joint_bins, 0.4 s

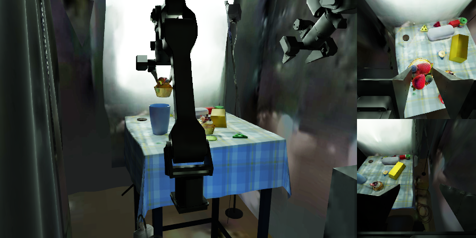R joints 0 70 72 -45 0 1, 348 -250 269, 75 0 -67, -1 -100 -1, 86. L joints -7 118 118 -59 1 2, 507 182 199, 51 -8 -86, -17 -99 0, 36. Camera -508 422 308, 93 -27 -24, -28 -96 0

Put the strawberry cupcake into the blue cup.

128 128 128 128 128 128 255 130 125 126 126 126 125 0
